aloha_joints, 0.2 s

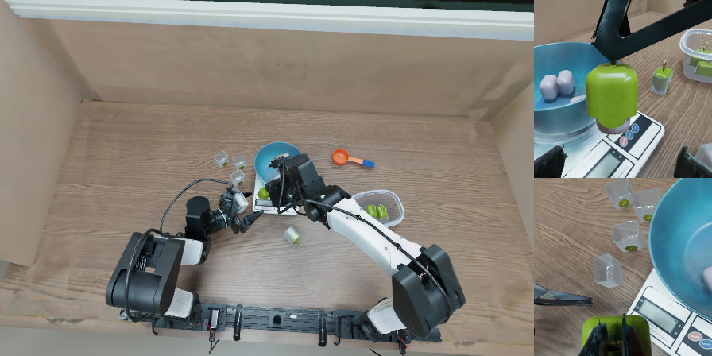R joints 37 94 64 -15 -14 17, 340 46 176, 41 61 -67, 52 -76 -38, 10. L joints -6 92 16 56 48 14, 307 91 126, 55 -81 -22, -83 -56 0, 63. Camera -18 32 928, 46 3 -89, 5 -100 0
[-0.107, 1.604, 0.278, 0.983, 0.837, 0.245, 0.69, 0.654, 1.633, 1.122, -0.265, -0.242, 0.293, 0.10]

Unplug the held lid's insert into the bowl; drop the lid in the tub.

[-0.157, 1.639, 0.315, 1.017, 0.771, 0.206, 0.67, 0.654, 1.632, 1.118, -0.265, -0.242, 0.292, 0.00]
